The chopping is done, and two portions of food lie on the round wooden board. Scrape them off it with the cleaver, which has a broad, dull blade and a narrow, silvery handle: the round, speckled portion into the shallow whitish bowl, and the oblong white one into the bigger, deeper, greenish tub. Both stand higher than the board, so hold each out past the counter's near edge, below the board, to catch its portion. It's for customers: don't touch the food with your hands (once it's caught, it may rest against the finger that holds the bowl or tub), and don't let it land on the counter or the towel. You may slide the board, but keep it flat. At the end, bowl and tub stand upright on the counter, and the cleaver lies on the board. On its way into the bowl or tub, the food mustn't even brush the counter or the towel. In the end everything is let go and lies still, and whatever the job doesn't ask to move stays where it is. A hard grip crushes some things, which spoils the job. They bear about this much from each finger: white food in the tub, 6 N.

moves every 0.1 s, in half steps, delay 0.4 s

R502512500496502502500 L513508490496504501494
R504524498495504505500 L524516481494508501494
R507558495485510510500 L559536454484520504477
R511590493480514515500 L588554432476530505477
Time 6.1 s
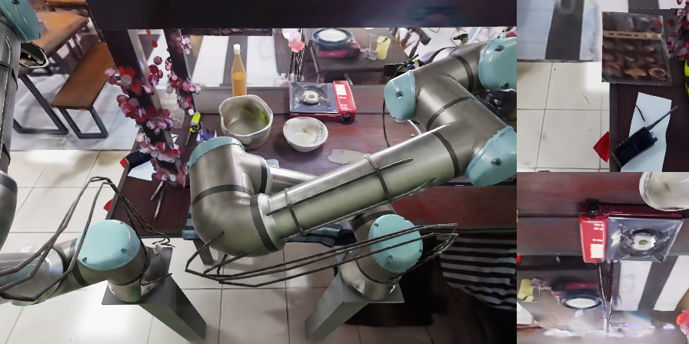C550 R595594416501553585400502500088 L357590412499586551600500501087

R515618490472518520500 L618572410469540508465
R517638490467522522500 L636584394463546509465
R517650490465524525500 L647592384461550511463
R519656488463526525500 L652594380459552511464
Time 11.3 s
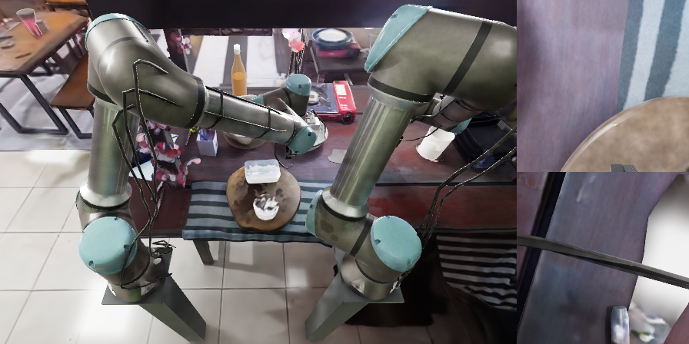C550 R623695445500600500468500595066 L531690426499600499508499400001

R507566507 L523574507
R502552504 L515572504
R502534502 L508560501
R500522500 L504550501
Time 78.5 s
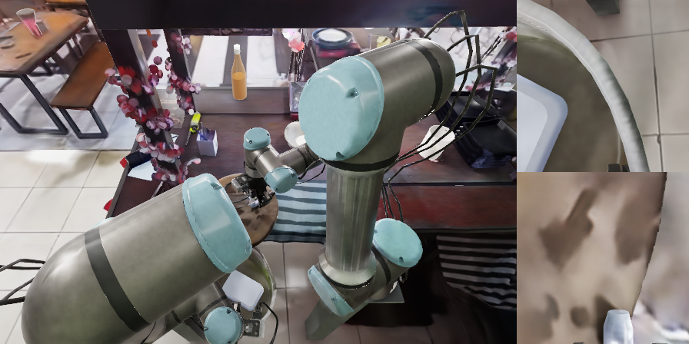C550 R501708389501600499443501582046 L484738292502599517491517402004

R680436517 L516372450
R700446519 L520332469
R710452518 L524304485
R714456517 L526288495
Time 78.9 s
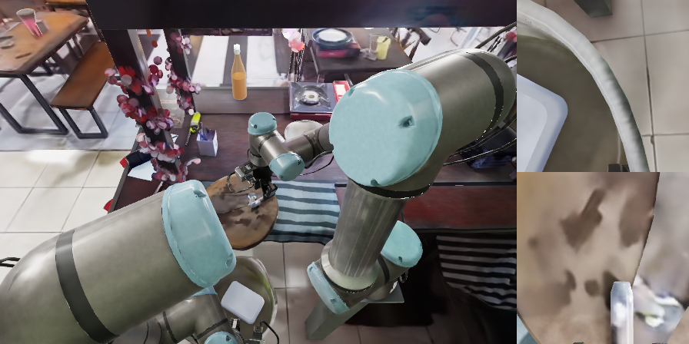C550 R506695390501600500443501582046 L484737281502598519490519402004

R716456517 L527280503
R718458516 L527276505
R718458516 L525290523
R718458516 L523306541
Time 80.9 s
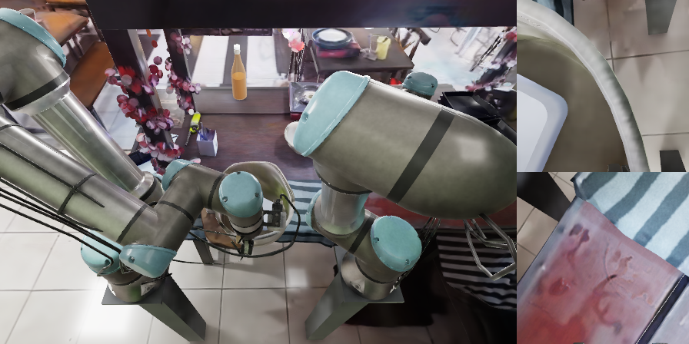C550 R602673400501600500443501582046 L496674340503598519490519402004

L483508730
L483508730
L481508730
L481510730
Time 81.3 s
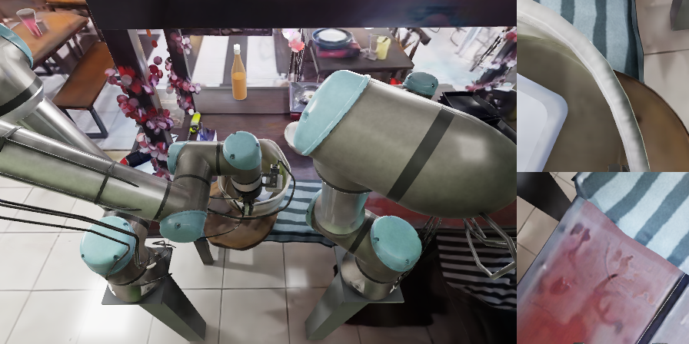C550 R602673400501600499443501582046 L495675368502598519490519402004

L481512728
L480514724
L484534704
L485552683
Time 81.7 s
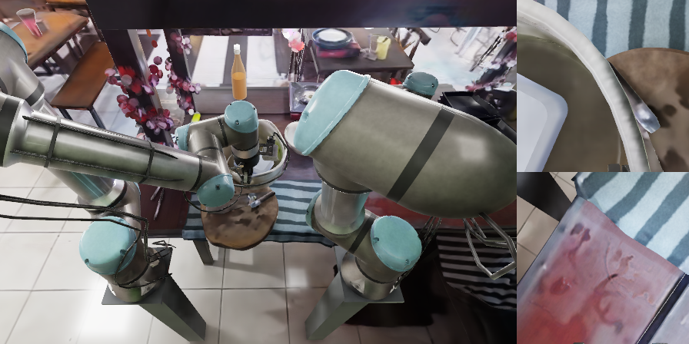C550 R602673400501600499443501582046 L493675395502598519490519402004

L489584649
L493610618
L495618587
L496620565
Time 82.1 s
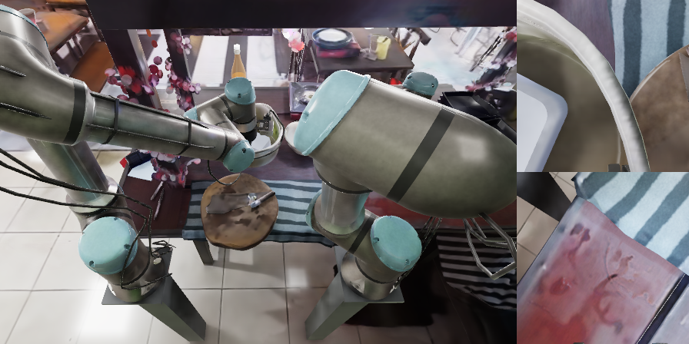C550 R602673400501600499443501582046 L491677421502598519490519402004

L497602543
L499584526
L500560514
L501544506
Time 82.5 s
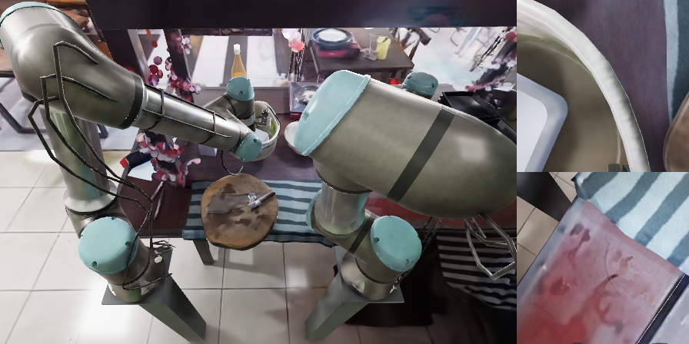C550 R602673400501600499443501582046 L490689436502598519490519402004

L498528502
L498518500
L498510500
L498506500
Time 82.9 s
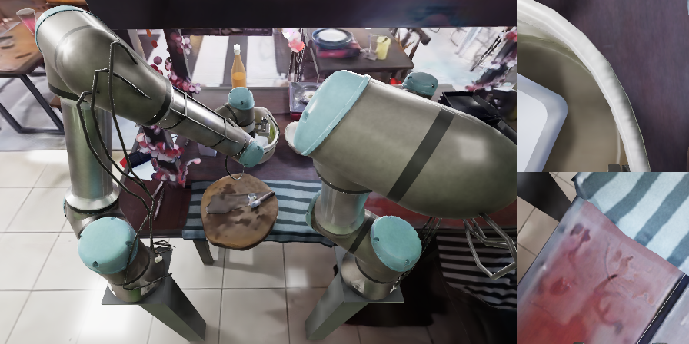C550 R602673400501600499443501582046 L490699440503598519490520402004

hold
hold
hold
L500500502500500500533
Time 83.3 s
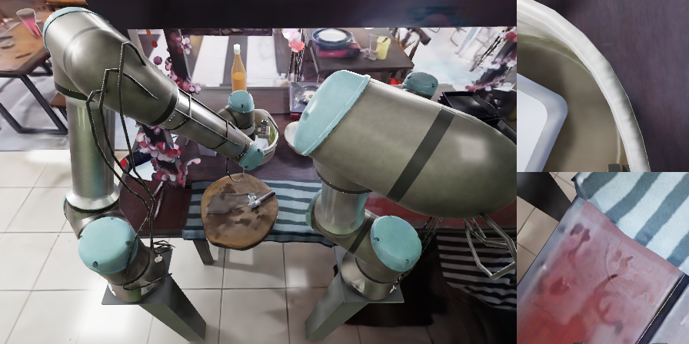C550 R602673400501600499443501582046 L490702440503598519490520402004

L500500502500500500533
L502500500500500500533
L502498500500500500533
L502498500500500500517
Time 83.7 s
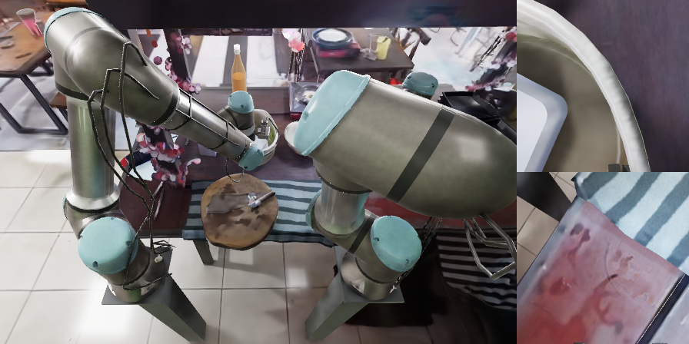C550 R602673400501600499443501582046 L490702440503598519490520402004

hold
hold
hold
hold
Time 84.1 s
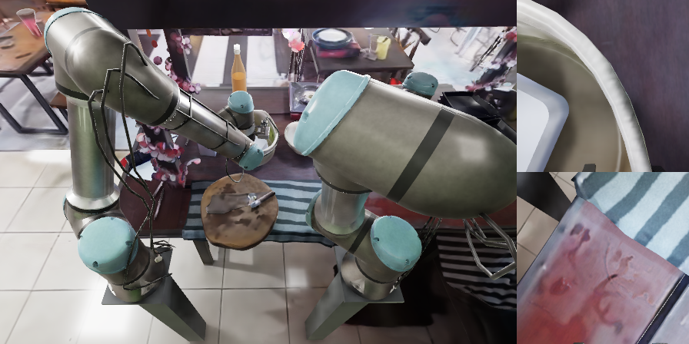C550 R602673400501600499443501582046 L490702440503598519490520402036

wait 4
L500492498
L499482496
L499458492
L496436486
L497414480
L499398476
L506388465
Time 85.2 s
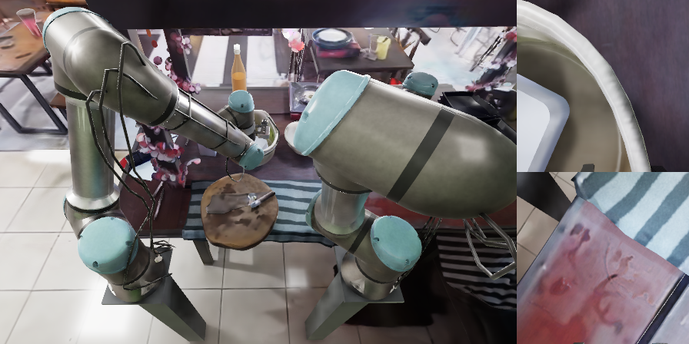C550 R602673400501600500443501582046 L490701440503598519490520402036

L512384454
L519384441
L524388434
L523406441
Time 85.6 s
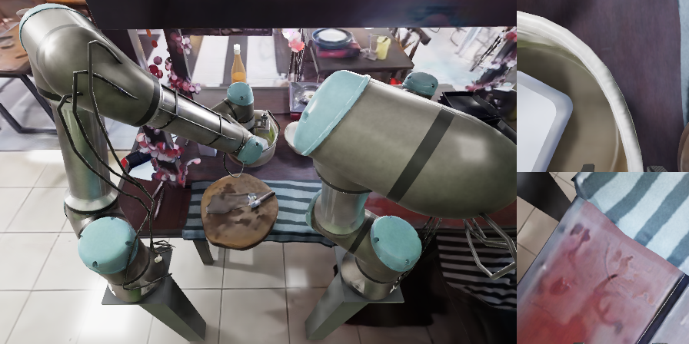C550 R602673400501600500443501582046 L490692438503598519490520402036

L520426449
L514450466
L509470479
L505484489
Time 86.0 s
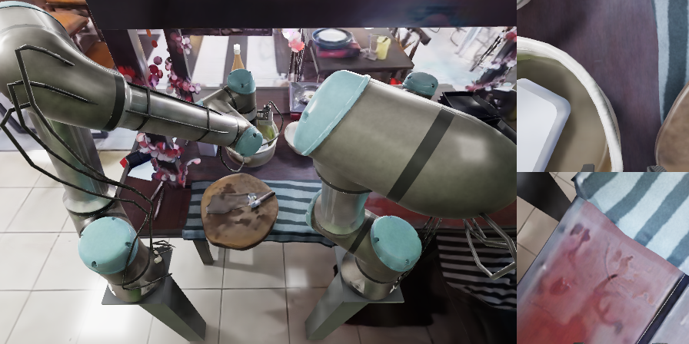C550 R602673400501600500443501582046 L492678432503598519490520402036

L501494496
hold
hold
hold
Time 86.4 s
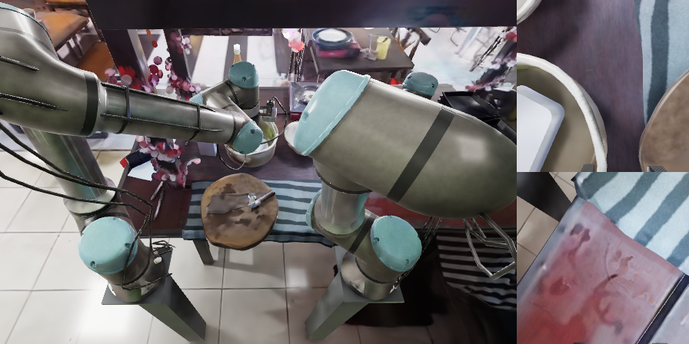C550 R602673400501600500443501582046 L494671427503598519490520402036

hold
hold
hold
hold
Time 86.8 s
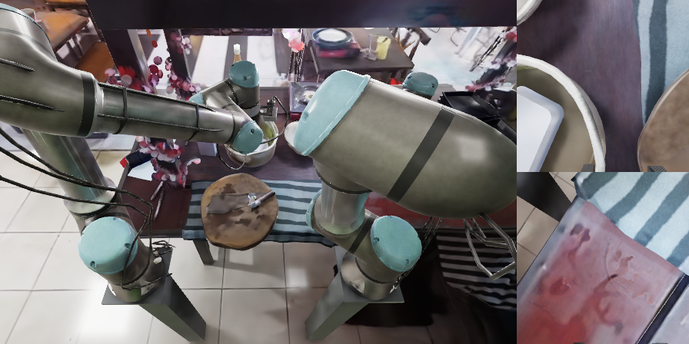C550 R602673400501600500443501582046 L494670426503598519490520402036

hold
hold
hold
hold
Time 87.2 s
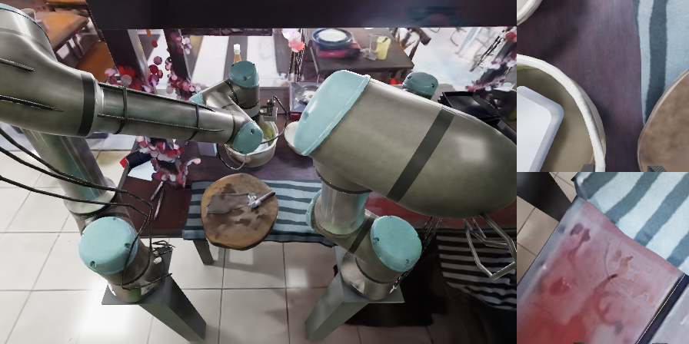C550 R602673400501600500443501582046 L494670426503598519490520402036

hold
hold
hold
hold
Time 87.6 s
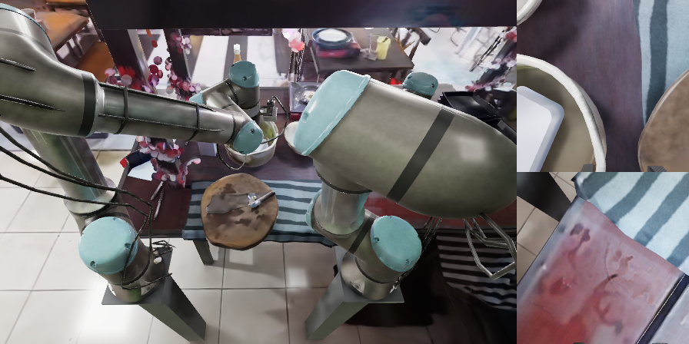C550 R602673400501600500443501582046 L494670427503598519490520402036

done
